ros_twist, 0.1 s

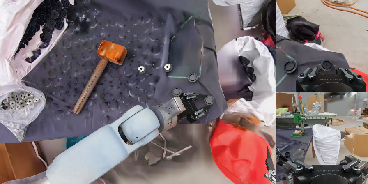R 424 -197 127, 96 16 -23, 16 -99 -3, 103. L 547 3 -1, 30 -57 -77, -88 -47 0, 31. Camera 448 -3 859, 14 27 -95, 3 -96 -27

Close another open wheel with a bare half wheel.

right_twist: {linear: {x: 0.000, y: 0.000, z: 0.000}, angular: {x: 0.00, y: 0.00, z: 0.00}}
right_gripper: {position: 0.103}
left_twist: {linear: {x: 0.027, y: 0.047, z: 0.067}, angular: {x: 0.02, y: -0.02, z: 0.02}}
left_gripper: {position: 0.028}
